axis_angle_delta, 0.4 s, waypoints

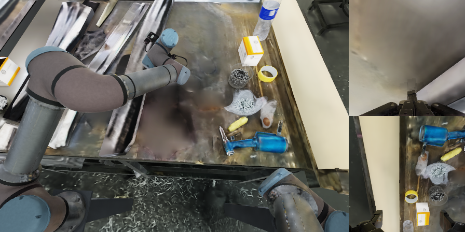R 373 -496 436, 49 -2 -87, 0 100 -2, 88. L 857 150 29, 56 30 -77, -47 88 1, 0. Camera 74 1 760, 44 4 -90, 4 -100 -2

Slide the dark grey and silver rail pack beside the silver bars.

left position: 0.4 2.5 0.4; rotation: 0.00 -0.15 -0.99 1.7; gripper: 0.0
